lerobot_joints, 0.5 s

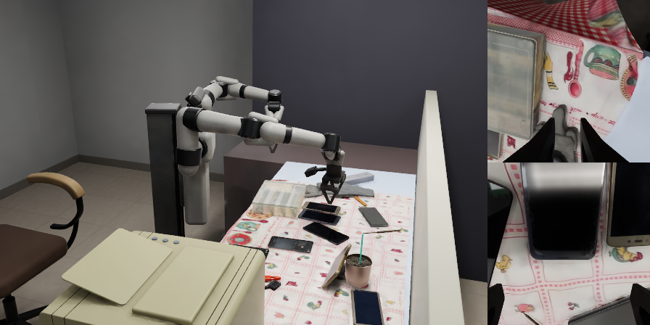R joints -89 23 -86 -39 -7 -59 -62, 572 -186 102, 3 2 -100, 39 92 3, 88. L joints -80 77 -64 -115 -9 -65 -66, 354 165 169, -2 -21 -98, 8 97 -21, 17. Torso joints 520. Base. Camera 268 -1808 829, -2 94 -34, 100 2 0
{"right_j1.pos": -89.0, "right_j2.pos": 23.3, "right_j3.pos": -85.7, "right_j4.pos": -39.0, "right_j5.pos": -6.6, "right_j6.pos": -59.2, "right_j7.pos": -62.0, "right_grip.pos": 98, "left_j1.pos": -79.7, "left_j2.pos": 77.0, "left_j3.pos": -64.0, "left_j4.pos": -115.4, "left_j5.pos": -8.9, "left_j6.pos": -65.4, "left_j7.pos": -65.8, "left_grip.pos": 19, "t1.pos": 520.0, "forward.pos": 0.0, "left.pos": 0.0, "turn_left.pos": 0.0}

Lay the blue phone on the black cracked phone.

{"right_j1.pos": -84.1, "right_j2.pos": 18.8, "right_j3.pos": -79.1, "right_j4.pos": -30.1, "right_j5.pos": -13.7, "right_j6.pos": -62.8, "right_j7.pos": -62.0, "right_grip.pos": 100, "left_j1.pos": -79.7, "left_j2.pos": 77.0, "left_j3.pos": -64.0, "left_j4.pos": -115.4, "left_j5.pos": -8.9, "left_j6.pos": -65.4, "left_j7.pos": -65.8, "left_grip.pos": 20, "t1.pos": 520.0, "forward.pos": -0.1, "left.pos": -0.1, "turn_left.pos": 0.0}
